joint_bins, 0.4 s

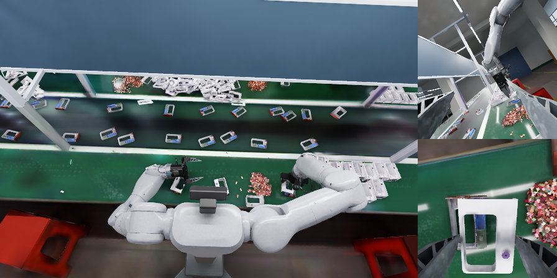R joints 39 -27 -89 -90 -48 -40 6, 310 -449 67, -1 7 -100, 20 98 7, 63. L joints 81 -56 -58 -74 -47 -55 -75, 327 36 190, 0 -96 30, -87 -15 -47, 82. Camera -147 10 1258, 52 -1 -85, 3 -100 3

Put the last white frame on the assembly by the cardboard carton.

133 128 121 131 113 129 125 160 128 128 128 128 128 128 128 255
